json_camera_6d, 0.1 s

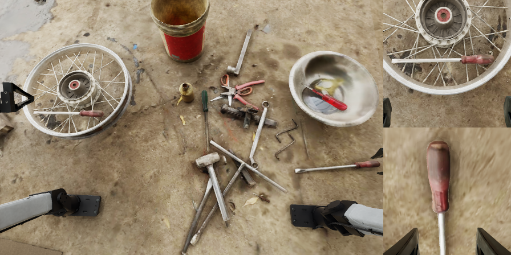R 637 127 626, 0 32 95, 8 94 -32, 49. L -473 -77 479, 5 -13 99, 100 2 -4, 98. Camera 722, -2 -32 -95
{"right": {"position": [0.637, 0.127, 0.626], "rotation": [0.997, -0.076, 0.022, 0.079, 0.943, -0.323], "gripper": 0.049}, "left": {"position": [-0.473, -0.077, 0.479], "rotation": [0.019, -0.991, -0.130, 0.999, 0.024, -0.043], "gripper": 0.098}}

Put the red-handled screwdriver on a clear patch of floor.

{"right": {"position": [0.639, 0.125, 0.629], "rotation": [0.997, -0.079, 0.016, 0.080, 0.945, -0.318], "gripper": 0.048}, "left": {"position": [-0.473, -0.077, 0.479], "rotation": [0.019, -0.991, -0.130, 0.999, 0.024, -0.043], "gripper": 0.098}}
